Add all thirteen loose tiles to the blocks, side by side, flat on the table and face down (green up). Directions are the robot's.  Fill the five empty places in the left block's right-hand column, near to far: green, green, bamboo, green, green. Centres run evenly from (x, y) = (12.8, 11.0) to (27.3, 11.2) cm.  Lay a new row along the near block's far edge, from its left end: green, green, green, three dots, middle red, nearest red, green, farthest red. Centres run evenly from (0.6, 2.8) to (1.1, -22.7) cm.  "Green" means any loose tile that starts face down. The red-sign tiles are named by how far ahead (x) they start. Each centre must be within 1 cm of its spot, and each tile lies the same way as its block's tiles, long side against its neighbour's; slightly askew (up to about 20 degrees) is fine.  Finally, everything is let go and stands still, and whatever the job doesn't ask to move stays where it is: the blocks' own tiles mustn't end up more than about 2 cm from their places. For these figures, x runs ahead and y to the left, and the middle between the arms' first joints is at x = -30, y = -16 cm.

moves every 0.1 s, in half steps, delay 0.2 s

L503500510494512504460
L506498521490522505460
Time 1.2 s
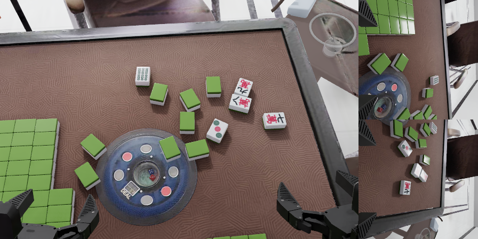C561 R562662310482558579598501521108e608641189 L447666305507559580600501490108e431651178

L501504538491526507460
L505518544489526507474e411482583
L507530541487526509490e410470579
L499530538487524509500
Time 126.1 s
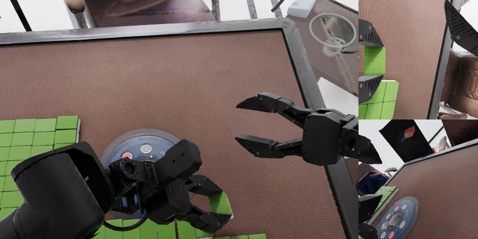C561 R530643329422545543501571429055e613643228 L524674297567574506521489403049e416637249

R508510501 L502512500506510523490
R506512500 L506508496505510518490
R504512500e480512494 L502508498505512518490
R504514498e476514494 L498514500506514525490
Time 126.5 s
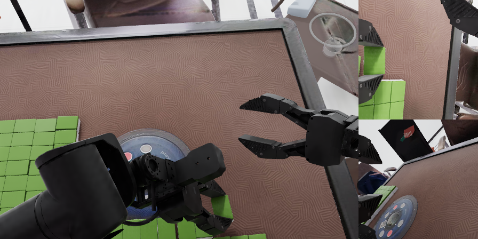C561 R531644329422545543501571429055e609645227 L525676296557582505515495401049e420633257

R502510500 L502506500507510519490
R502508500 L502502500502504506490
R502506500 Le495486508
R500506500 Le496488506
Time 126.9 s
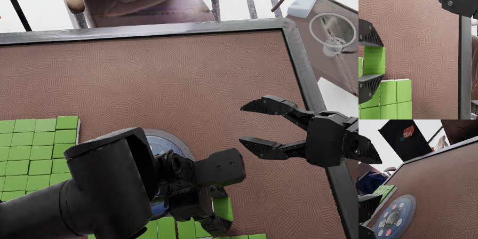C561 R532645329421544543501570429055e607647226 L525677296547588504508500400049e424628265

R500506500 L495500508
R500506498 L498500504
R500504498
R500504498
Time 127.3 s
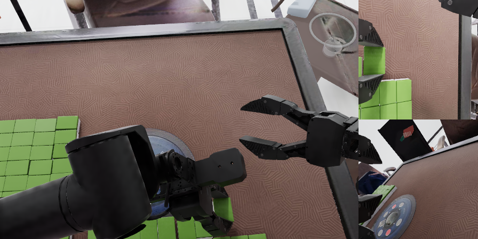C561 R532645329422545543501570429055e607647226 L526678296547588503508499400049e424626265

R500504500
R500504498
R500504498
R500504498
R500504498
R500504498
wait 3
L500520500
L498540500
L490544495
L484536495
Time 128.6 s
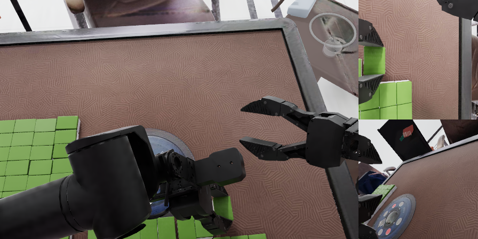C561 R532646329422545543501570429055e607647226 L526680297547588504508500400049e423626265

L490524497
L496518498
L500510500502500500514e496490506
L500506500502500500508e496488506
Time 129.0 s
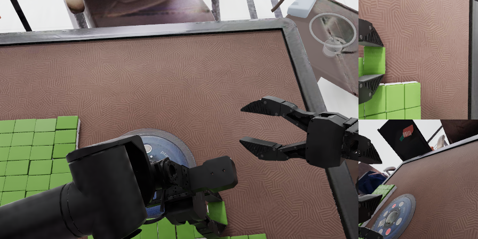C561 R532646329422545543501570429055e607647226 L524686296547588503508499400049e421628263

L496496502484500501507
L500488500466500497500
L509482509462498497500
L516484505462498497500
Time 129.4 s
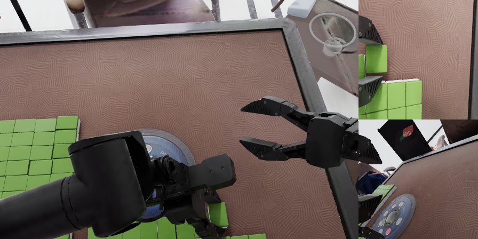C561 R532646329422545543501570429055e607647226 L523686295547588495507491401056e422625265

L515492491478498498500
L506500480
L506500472
L504500474
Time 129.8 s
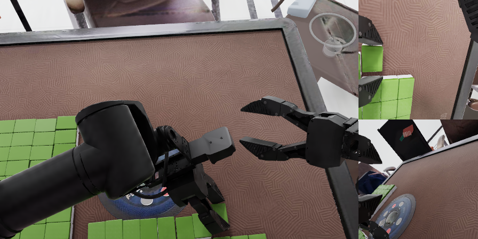C561 R532646329422545543501570429055e607647226 L525684294549585478508471405056e426623269

L501496486e494492502
L500492494e493484508
L499470508512500501500
L499452510522500502500
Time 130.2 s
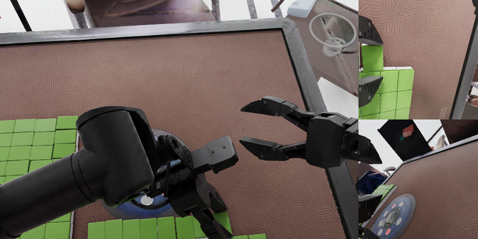C561 R532646329422545543501570429055e607647226 L526683290549584478508470405056e425623268

L498434506516488501510
L494430506508474501510
L498426504506468498518e504492506
L495426508506468500513e487462515
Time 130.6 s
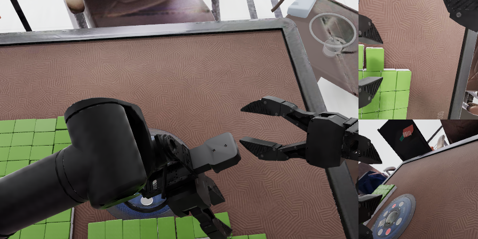C561 R532646329422545543501570429055e607647226 L524674292548587490515480403061e425622269

L489450513504476502509e487466513
L489468515504486502500e489478507
L495492512
hold
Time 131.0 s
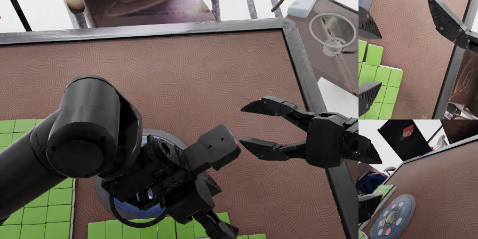C561 R532646329422545543501570429055e607647226 L524664292549587500530483406076e424619270

hold
hold
hold
hold
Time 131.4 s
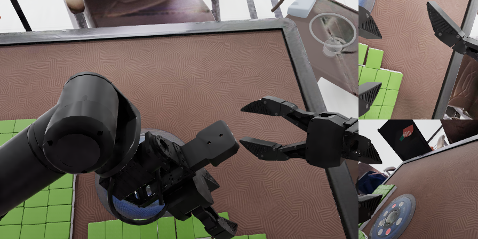C561 R532646329422545543501570429055e607647226 L523663293548588501531484406076e424618270

hold
hold
hold
hold
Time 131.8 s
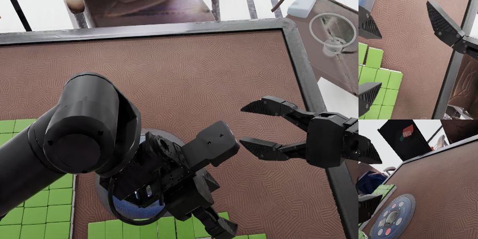C561 R532646329422545543501570429055e607647226 L524663293548588501531484406076e424618270

hold
hold
hold
hold
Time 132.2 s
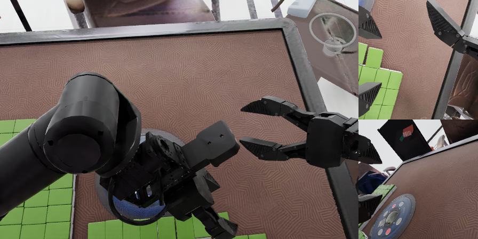C561 R532646329422545543501570429055e607647226 L524663293548588501531484406076e424618270

hold
hold
hold
hold
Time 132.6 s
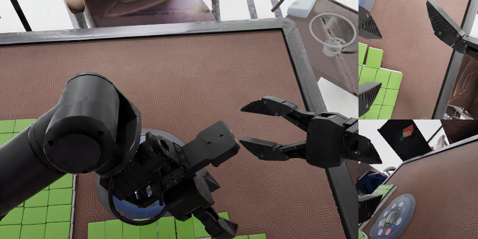C561 R532646329422545543501570429055e607647226 L524663293548588501531484406076e424618270

done
